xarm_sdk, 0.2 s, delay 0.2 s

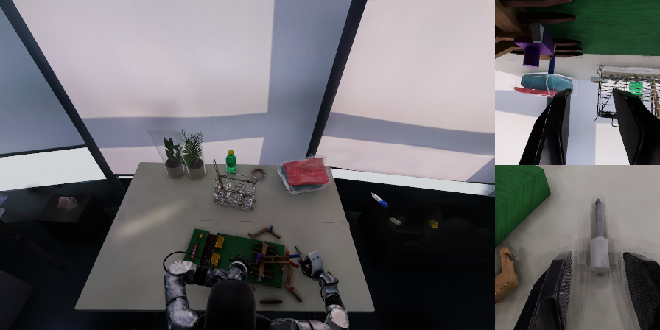R 315 -295 20, 76 35 -54, 41 -91 -1, 38. L 289 -28 103, 75 -25 -61, 26 96 -7, 33. Camera -104 -17 1073, 69 -1 -73, 2 -100 3
right.set_servo_cartesian([314.8, -295.2, 19.8, -178.7, -57.2, 23.3])
right.set_gripper_position(393)
left.set_servo_cartesian([288.8, -27.7, 102.6, -173.1, 51.8, 170.3])
left.set_gripper_position(337)

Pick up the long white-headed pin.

right.set_servo_cartesian([319.6, -295.3, 12.4, -178.8, -56.6, 23.1])
right.set_gripper_position(339)
left.set_servo_cartesian([290.2, 35.7, 97.9, -175.1, 41.0, 169.9])
left.set_gripper_position(346)
